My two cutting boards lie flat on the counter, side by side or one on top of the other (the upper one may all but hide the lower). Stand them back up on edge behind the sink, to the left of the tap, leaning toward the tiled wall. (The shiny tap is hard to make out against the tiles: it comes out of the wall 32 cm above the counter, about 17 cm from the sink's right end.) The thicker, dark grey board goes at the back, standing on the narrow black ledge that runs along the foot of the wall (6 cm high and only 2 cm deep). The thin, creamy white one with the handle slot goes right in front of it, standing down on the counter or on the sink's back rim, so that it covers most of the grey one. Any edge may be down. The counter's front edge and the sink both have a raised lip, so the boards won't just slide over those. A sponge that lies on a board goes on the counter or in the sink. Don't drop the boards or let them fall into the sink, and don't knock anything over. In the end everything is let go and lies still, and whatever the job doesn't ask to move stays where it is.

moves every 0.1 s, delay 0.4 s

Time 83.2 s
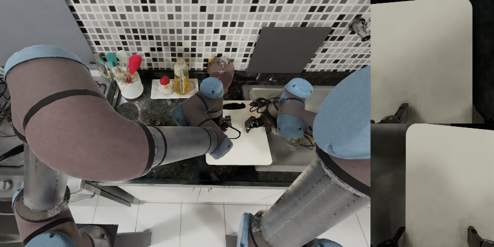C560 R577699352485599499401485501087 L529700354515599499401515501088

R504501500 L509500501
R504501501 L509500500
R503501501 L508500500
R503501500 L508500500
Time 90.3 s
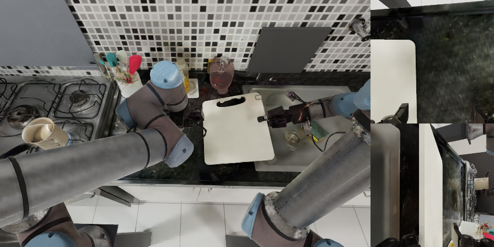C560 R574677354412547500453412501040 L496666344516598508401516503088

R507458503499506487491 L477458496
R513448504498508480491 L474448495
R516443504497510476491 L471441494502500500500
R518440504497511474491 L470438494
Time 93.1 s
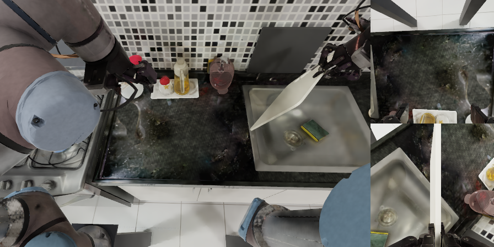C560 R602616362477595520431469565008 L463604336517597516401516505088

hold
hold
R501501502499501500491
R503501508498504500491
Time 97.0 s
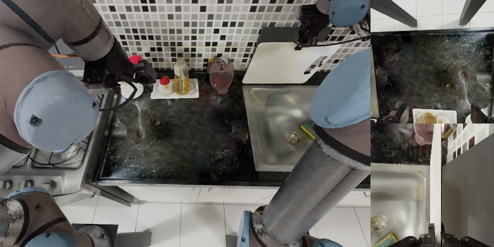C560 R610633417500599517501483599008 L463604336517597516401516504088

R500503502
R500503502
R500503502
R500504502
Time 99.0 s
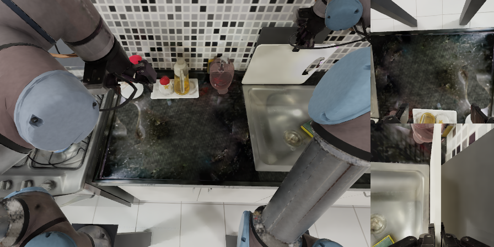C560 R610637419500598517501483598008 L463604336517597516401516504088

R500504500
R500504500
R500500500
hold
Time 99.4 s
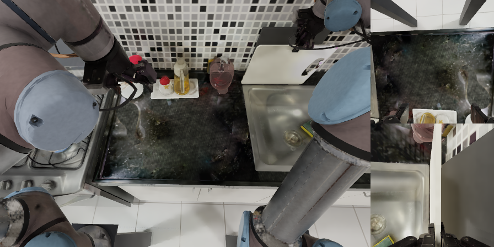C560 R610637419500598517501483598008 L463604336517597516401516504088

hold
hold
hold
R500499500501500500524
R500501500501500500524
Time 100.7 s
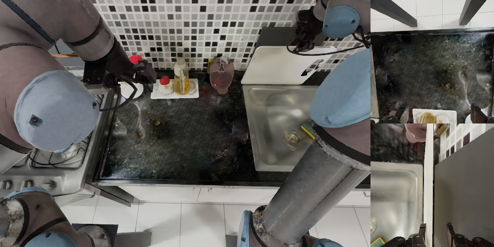C560 R610637421500596528501472596032 L463604336517597516401516504088

R500493514532500499500
R500493514532500499500
R500493514532500499500
R500495513532500500500
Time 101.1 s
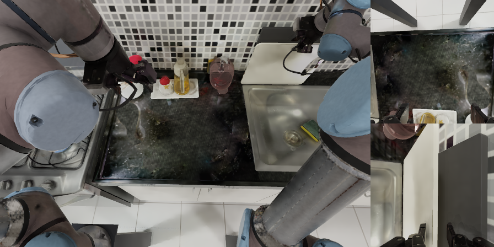C560 R610635424500586551501449586033 L463604336517597516401516504088

R500496511532500500500
R500497510532499500500
R500497508532499500500
R499497506532500500500
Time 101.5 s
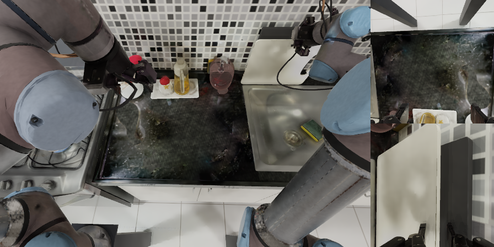C560 R610632428501569573501427569033 L463604336517597516401516504088

R499498504532500500500
R500500500500500500500
R500500500500500500500
R500504498493500500500
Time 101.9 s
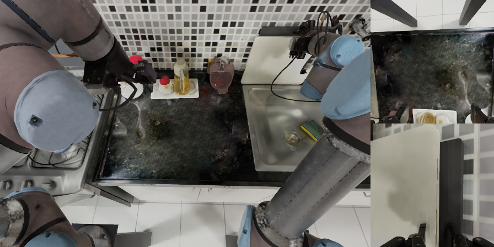C560 R610631432501547588501412547033 L463604336517597516401516504088

R500502493493500500500
R499501488496500500500
R499500488
R499499490
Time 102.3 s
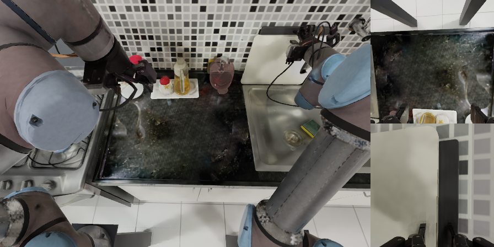C560 R610630432501533594501406533033 L463604336517597516401516504088

R500500493
R500500496
R500500497
hold
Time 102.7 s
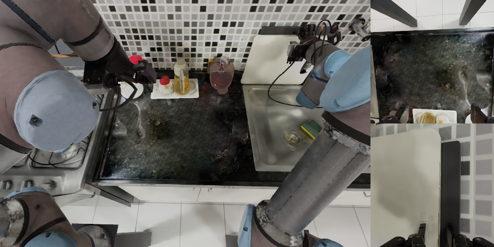C560 R610631431501538593501407538033 L463604336517597516401516504088

hold
hold
hold
hold
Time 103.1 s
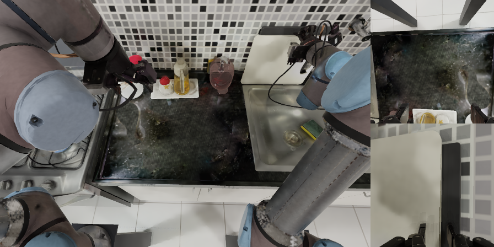C560 R610631429501538593501407538033 L463604336517597516401516504088

hold
R500498498
R500496495
R500490486
R499485478
R499472461
R499461446
R499453434
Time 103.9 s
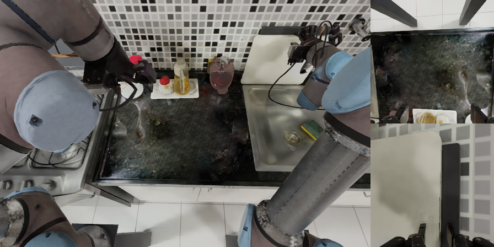C560 R610630429501538593501407538033 L463604336517597516401516504088

R498447426
R498459442
R498458440
R498457438
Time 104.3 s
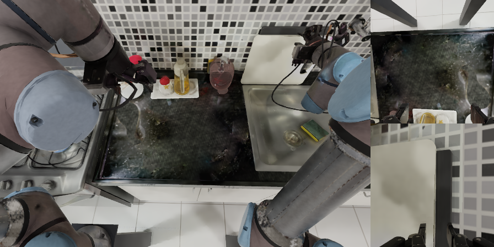C560 R610624421501538593501407538033 L463604336517597516401516504088

R499466451
R499476464
R499487479
R499494490
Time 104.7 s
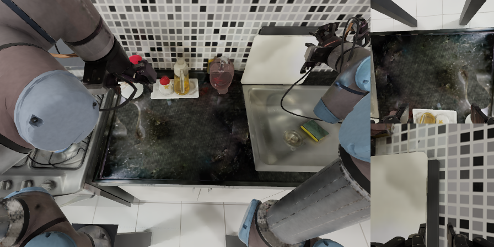C560 R610613405501537593501407537033 L463604336517597516401516504088

R499498495
R500499498
hold
hold
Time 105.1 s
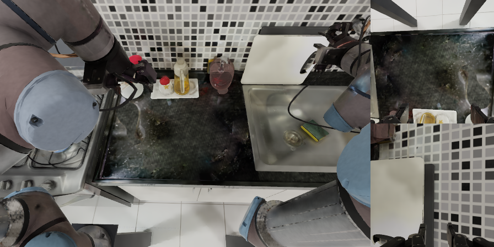C560 R609606395501537593501407537033 L463604336517597516401516504088

hold
hold
hold
hold
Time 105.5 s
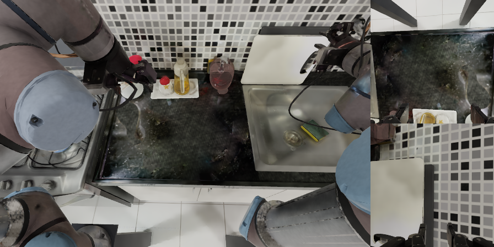C560 R609605394501538593501407538033 L463604336517597516401516504088

hold
hold
hold
hold
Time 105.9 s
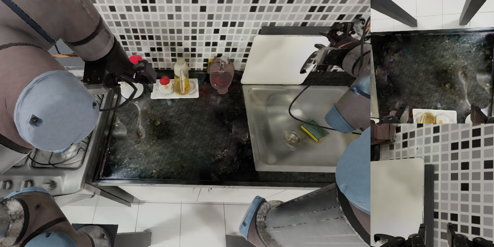C560 R609605394501538593501407538033 L463604336517597516401516504088

hold
hold
hold
hold
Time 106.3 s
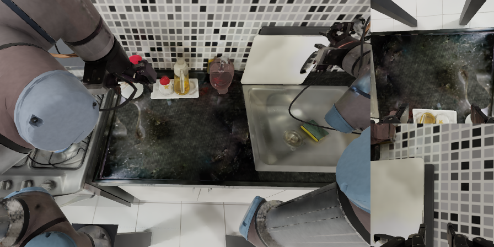C560 R609605394501538593501407538033 L463604336517597516401516504088

done
